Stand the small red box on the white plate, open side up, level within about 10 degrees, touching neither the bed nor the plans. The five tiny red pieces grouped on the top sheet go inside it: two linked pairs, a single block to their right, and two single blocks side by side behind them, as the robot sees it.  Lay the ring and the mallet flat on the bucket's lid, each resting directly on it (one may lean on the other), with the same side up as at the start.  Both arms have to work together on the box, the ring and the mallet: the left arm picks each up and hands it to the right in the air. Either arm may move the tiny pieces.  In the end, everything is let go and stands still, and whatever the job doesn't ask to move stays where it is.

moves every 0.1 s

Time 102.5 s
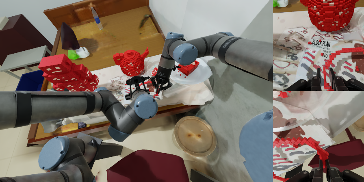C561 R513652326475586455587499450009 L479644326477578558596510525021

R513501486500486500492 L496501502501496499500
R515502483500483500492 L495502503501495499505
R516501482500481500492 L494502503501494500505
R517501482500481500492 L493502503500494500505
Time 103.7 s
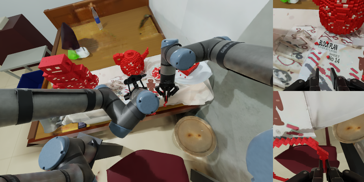C561 R525655314498586449600498494009 L475645328470578555592508539026

R517506483500480500492 L493503503500493500500
R517507484501480500492 L493503503500493500500
R517507484501479500492 L493503503500493500500
R517508484501480500492 L493503503500494500500
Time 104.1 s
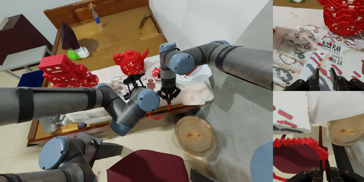C561 R529657310507586449599498511009 L474645329467578553589507544026

R517509485500480500492 L493503503500494500500
R517509485500480500492 L493503503501494500500
R517510485500480501492 L493503503501493500500
R517510485500480501492 L493503503501493500500
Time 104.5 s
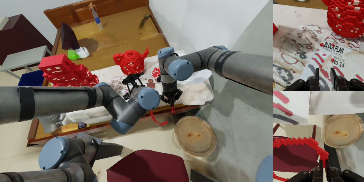C561 R532659306514586451597498525009 L473646329465578552587507548026

R516511486500480501492 L493503503500493500500
R516511486501480500492 L493503503500493500500
R516512487501481500492 L493503503500494500500
R515513487501481500492 L493503503500494500500
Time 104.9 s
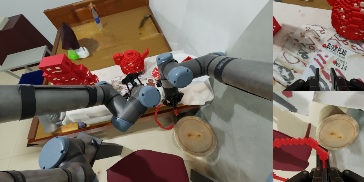C561 R536662303522586454591499541009 L471646330463578550584506553026

R515513487500481500492 L493502503500494500500
R515514488500481500492 L494502503500493500500
R515515488500482500492 L494502503500493500500
R515515488500482500492 L494503503500493501500
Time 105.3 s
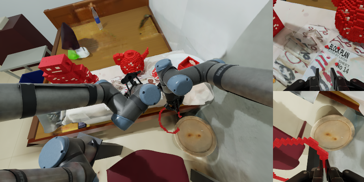C561 R541666300529586459583499556009 L470646330460578548581506558026

R514516489500482500492 L493503503500493501500
R514516489500482501492 L493503503500494501500
R514516489501482501492 L493503503500494500500
R514516490501483501492 L493503503500494500500
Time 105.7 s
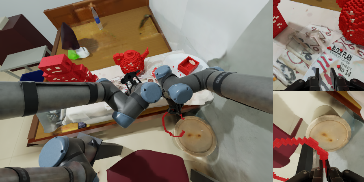C561 R544670297535586463573499568009 L468647331457578546578506562026

R513517490501483500492 L493503503501493500500
R513518491500484500492 L493503503501493500500
R513518491500484500492 L493503503501493500500
R513518491500484500492 L493503503500493500500
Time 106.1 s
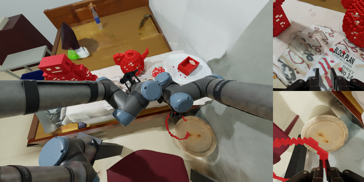C561 R547674295539587469563499577009 L467647332455578544574505567026

R512519491500484500492 L493503503500494500500
R512520491500485500492 L493503503500494500500
R512520492500485500492 L493503503500494500500
R512520492500485500492 L494503503500493500500
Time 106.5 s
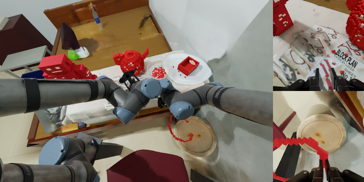C561 R550678293543587474553499585009 L465647332453578542571505570026

R512521492500485500492 L494503503500493500500
R511521493500486500492 L494503503500493500500
R511521493500486500492 L493503503500493500500
R511522493500486501492 L493503503500494500500
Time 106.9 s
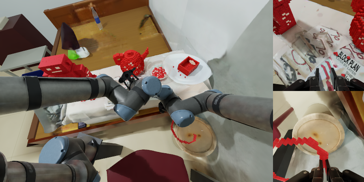C561 R553683291546587480542499591009 L464648333451578540567504574026

R511521493500486501492 L493503503500494500500
R511522493500487501492 L493503503500494500500
R510522494500487500492 L493503503500493500500
R510522494500487500492 L493503502500493500500
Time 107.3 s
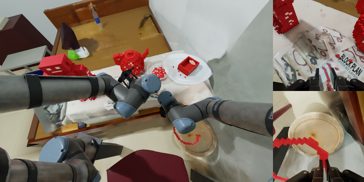C561 R556688290547587485532499595009 L463648334449578537563504578026

R510522494500487500492 L494503502500493500500
R510522494500487500492 L494503502500493500500
R510522494500488500492 L494503503500494501500
R510522495500488500492 L493503503500494501500
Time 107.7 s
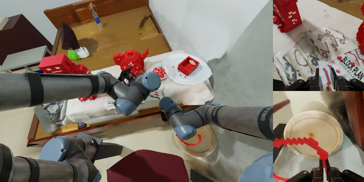C561 R558694288548587490522499598009 L461648334447578535559504581026

R510522495500488500492 L493503503501494501500
R510523495500489500492 L493502503501493500500
R510523495500489500492 L493502503501493500500
R510522495500489500492 L493502503500493500500
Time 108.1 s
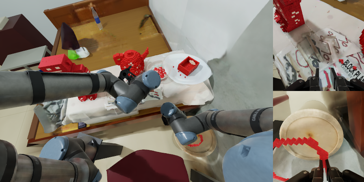C561 R560699287549587495512499599009 L460648335445577532554503584026

R509522495500489500492 L493503503500494500500
R509522495500489500492 L494503502500494500500
R509523496500489500492 L494503502500494500500
R509523496500490500492 L494503502500493500500
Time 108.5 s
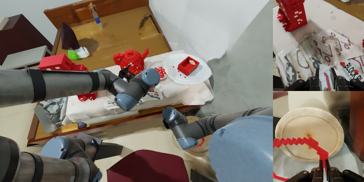C561 R562704286549587499503499600009 L458649336444577530550503587026

R510523496500490500492 L493503503500493500500
R510523496500490500492 L493503503500493500500
R510523496500490500492 L493503503500493500500
R509523496500490500492 L493503503500494500500
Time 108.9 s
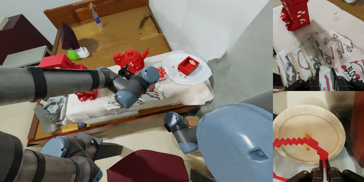C561 R565710285549587504495499600009 L457649336442577527545502589026

R509523496500490500492 L494503502500494501500
R509522496500490500492 L494503502500494501500
R509522496500490500492 L494503502500493501500
R509522496499490500492 L493503503500493500500
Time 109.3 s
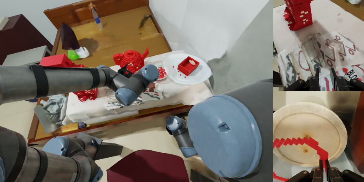C561 R566715285549587507487499599009 L456649337441577524541502591026

R509522496499491500492 L493503503501493500500
R509523496499491500492 L493503503501493500500
R510523496500491500492 L494503502501494500500
R510523496500491500492 L494503502500494500500
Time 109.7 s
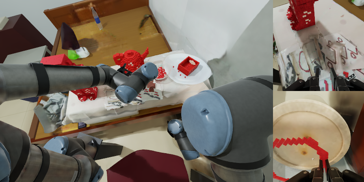C561 R569721284548587511479500598008 L454650337440577521535501594026

R510523495500491500492 L494503502500494500500
R510523495500491500492 L493503503500493500500
R509523495500491500492 L493503503500493500500
R509522495500491500492 L493503503500493501500
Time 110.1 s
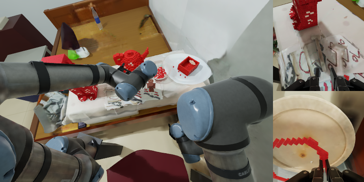C561 R571726283547587514472499596008 L453650338439577519531501595026

R509522496500491501492 L493503502500493501500
R508522496500492501492 L494503502500494501500
R508523496500492501492 L494503502500494500500
R508523496500493500492 L494503503500494500500
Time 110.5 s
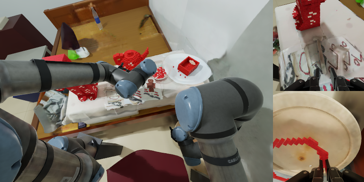C561 R573732282545587518464499593008 L452650339438577515525501597026

R506523498500494500492 L494503503500494500500
R504524498500496500492 L493503503500493500500
R503524499 L493503502500493500500
R501518499 L495503502500495500500
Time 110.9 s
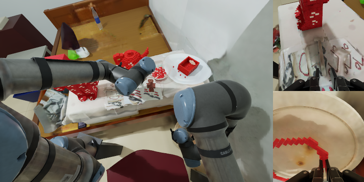C561 R574737281544587519461499592008 L450651339437577512520500598026

R501516500 L495503502500495500500
R500514500 L495503502500495501500
R500512500 L494503502500494501500
R500509500 L494503502500494501500
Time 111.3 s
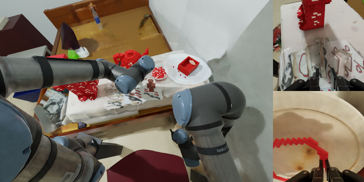C561 R574740281544587520460499592008 L449651340437577510516500599026

R500506500 L494503502500494500500
R500504500 L495503502500495500500
R500501501500500500516 L496502501500497500500
R500500501500500500516 L497502501
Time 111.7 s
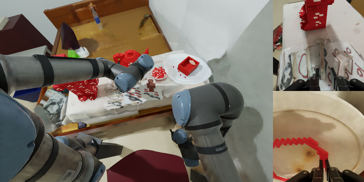C561 R574742281544587520460499592008 L448651340436577508511500599026

R500498501500500500516 L498502500
R500497500500500500516 L499502500
R500494500500500500511 L499502500
R500491500
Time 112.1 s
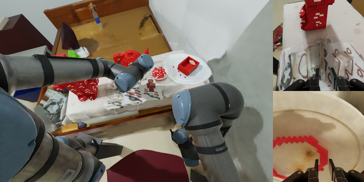C561 R574742281544587520460499592024 L448651340436576507511500599026

R500489500
R500488500
R500488500
R500488500
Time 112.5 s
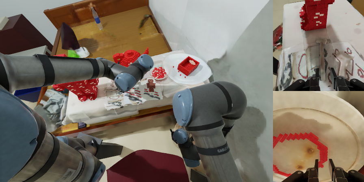C561 R574740281544587520460499592024 L448652340436576507511500599026

R500489500
R500490500
R500491500
R500492500
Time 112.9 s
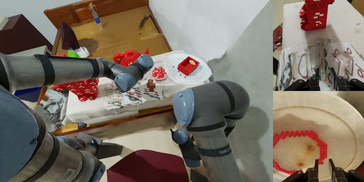C561 R574738281544587520460499592024 L448652340436576507511500599026

R500492501
R500493501
R500493501
R500493500
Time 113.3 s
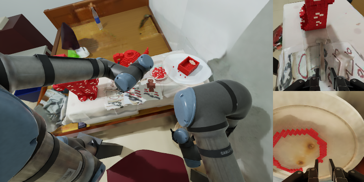C561 R574736281544587520460499592024 L448652340436576507511500599026

R500494500
R500494500
R500494500
R500494500
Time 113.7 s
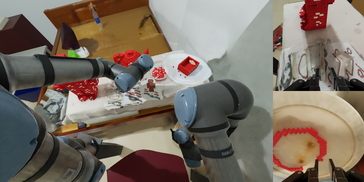C561 R574735281544587520460499592024 L448652340436576507511500599026

R500494500
R500494500
R500494500
R500494500
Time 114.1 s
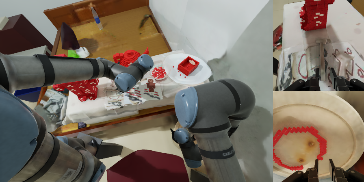C561 R574734281544587520460499592024 L448652340436576507511500599026

R500495500
R500496500
R500497500
R500498500
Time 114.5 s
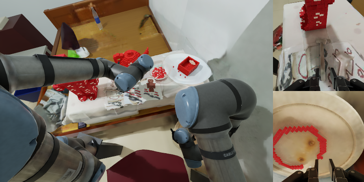C561 R574733281544587520460499592024 L448652340436576507511500599026

hold
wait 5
L497505500
L494510500
L492515499
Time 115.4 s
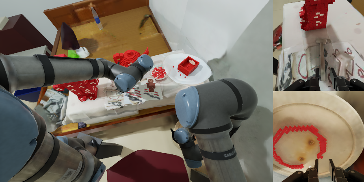C561 R574733281544587520460499592024 L447652340436577507511500599026

L490519499500499500500
L490519499
L490518500
L491516500
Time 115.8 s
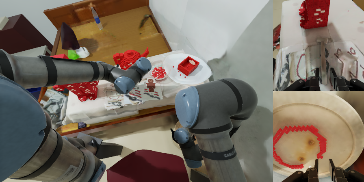C561 R574733281544587520460499592024 L445656340436577507510500599026

L492513500
L494511500
L495508500
L497506500
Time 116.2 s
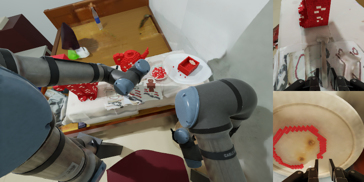C561 R574733281544587520460499592024 L444659340436577507510500599026

L498504500
L498503500
L499502500500500500474
L499502500500500500474
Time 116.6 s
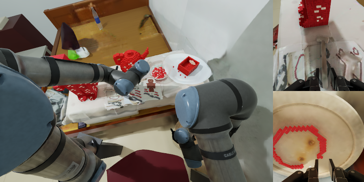C561 R574733281544587520460499592024 L443659340436577507510500599026

L499501500500500500474
hold
L500500500500500500484
L500500500500500500491
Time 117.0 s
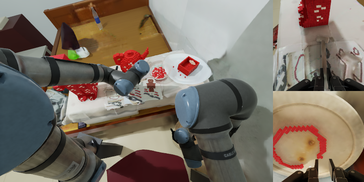C561 R574733281544587520460499592024 L443660340436577507510500599010

L500500500500500500491
L500500500500500500491
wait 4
L500494500
L500488500
L500482500
L501477501
L501474501
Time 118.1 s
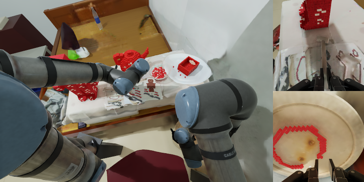C561 R574733281544587520460499592024 L443657340436576507510500599010

L501478501
L501483501
L501489501
L501493501
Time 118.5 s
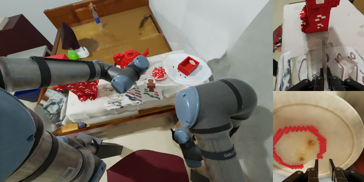C561 R574733281544587520460499592024 L443653340436576506510500599010

L501496501
L501497501
L501498501
L501498501
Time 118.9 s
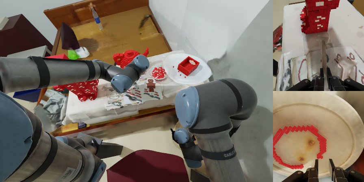C561 R574733281544587520460499592024 L443652340436577507510500599010

hold
hold
hold
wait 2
R497495502500499500505 L502501499500503500491
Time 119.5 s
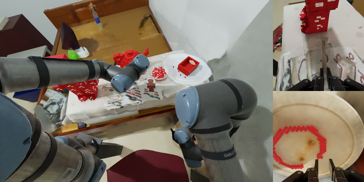C561 R574733281544587520460499592024 L443652340436577507510499599010

R495489503500497500505 L504501499500506500491
R492484504500496500505 L506501499500509500491
R490481505500495500505 L507501498500511501491
R490480505500495500500 L508500498500512501491
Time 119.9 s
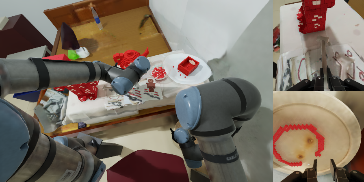C561 R573730282544587521458499591030 L445652340437577511516499599010

R490479506500496500500 L508500498500512501491
R490478506500497500500 L509500498500512500491
R489478506 L509500498499512500491
R489478506 L509500497499513500491
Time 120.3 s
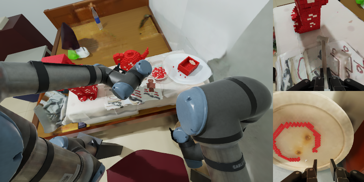C561 R571725283543587522456500590030 L447652340438576517526500597010

R489478506500498500500 L509500497500513500491
R489479506 L509500497500513500491
R489479506500500500500 L508500497500513500491
R489479506 L508500497500512500491
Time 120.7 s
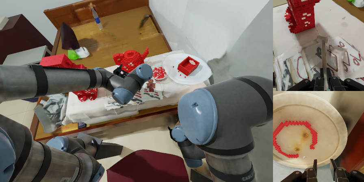C561 R568720285543588522455500589030 L449652339440577524536500593010

R489478507 L509500497500512500491
R489479507500502500500 L509500497500512500491
R489479507 L509500497500512500491
R489479507500503500500 L509500497500512501491
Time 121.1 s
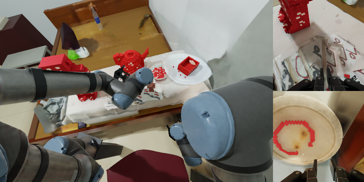C561 R566715286543588522456500590030 L451652339443577529544500590010

R488478508500504500500 L508500497500513501491
R488478508501505500500 L508500497500513501491
R488479508501505500500 L508500497500513500491
R488479508501506500500 L508500497500512500491
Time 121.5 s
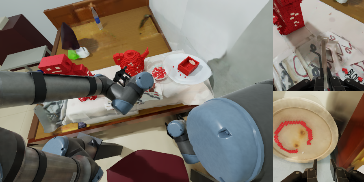C561 R563710288544588520459500591030 L454652338446576535554500584010

R488479508500506499500 L509500497500512500491
R488479508500507499500 L509500496500512500491
R488479508500508499500 L509500496500512500491
R488479508500508500500 L509500496500512500491
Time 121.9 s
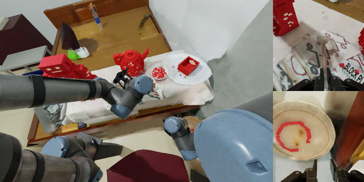C561 R560705289546587517465500594030 L456651337450577541563500578010

R488479509500509500500 L509500496500512500491
R488479509501509500500 L509500496500512500491
R488479509501510500500 L509500496500512500491
R487479509501510500500 L509500496500513500491
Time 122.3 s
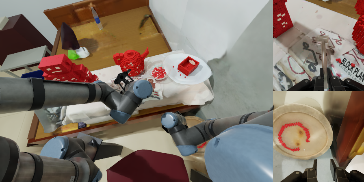C561 R558700291547587514472500596030 L459651337455577545570500571010

R487480509500510500500 L508501496500512500491
R487480509500511500500 L508501496500512500491
R487480509500512500500 L508500496500512500491
R487480509500512500500 L509500496500512501491
